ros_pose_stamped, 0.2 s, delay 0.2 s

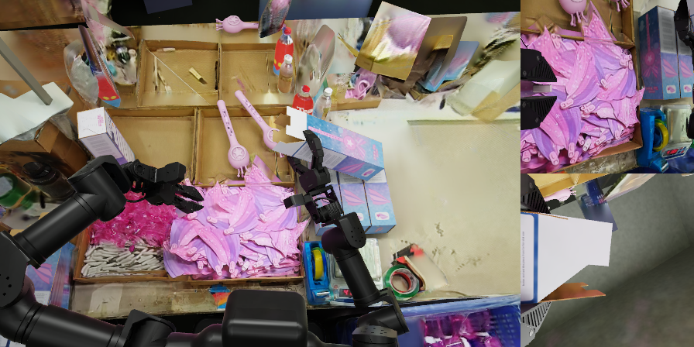R 636 -88 311, 90 39 21, -1 -47 88, 86. L 414 204 266, 7 -54 -84, -100 -5 -5, 18. Camera 35 4 1282, 43 2 -90, 5 -100 1
right_pose: {position: {x: 0.6358, y: -0.0882, z: 0.3111}, orientation: {x: 0.451, y: 0.437, z: 0.728, w: 0.275}}
right_gripper: {position: 0.0864}
left_pose: {position: {x: 0.4138, y: 0.2045, z: 0.2660}, orientation: {x: 0.688, y: -0.667, z: 0.223, w: 0.177}}
left_gripper: {position: 0.0178}

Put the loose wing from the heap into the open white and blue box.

right_pose: {position: {x: 0.6079, y: -0.0902, z: 0.3098}, orientation: {x: 0.477, y: 0.406, z: 0.711, w: 0.319}}
right_gripper: {position: 0.0698}
left_pose: {position: {x: 0.4721, y: 0.1929, z: 0.3068}, orientation: {x: 0.825, y: -0.438, z: 0.284, w: 0.217}}
left_gripper: {position: 0.0000}
